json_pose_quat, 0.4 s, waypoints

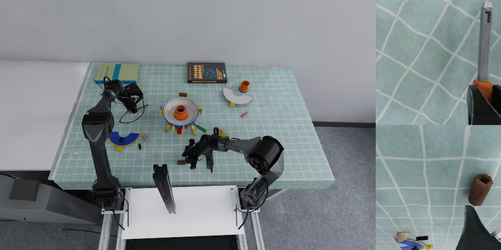R 172 -11 55, -1 50 -87, -100 -3 0, 30. L 469 273 54, 11 -19 -98, -86 -51 0, 15. Camera -194 -8 968, 52 -2 -85, -1 -100 2
{"right": {"position": [0.172, -0.011, 0.055], "rotation": [0.180, -0.693, 0.673, 0.184], "gripper": 0.030}, "left": {"position": [0.469, 0.273, 0.054], "rotation": [0.056, 0.864, -0.490, 0.096], "gripper": 0.015}}

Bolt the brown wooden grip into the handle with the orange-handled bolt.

{"right": {"gripper": 0.031}, "left": {"position": [0.469, 0.275, 0.064], "rotation": [0.052, 0.867, -0.487, 0.097], "gripper": 0.000}}
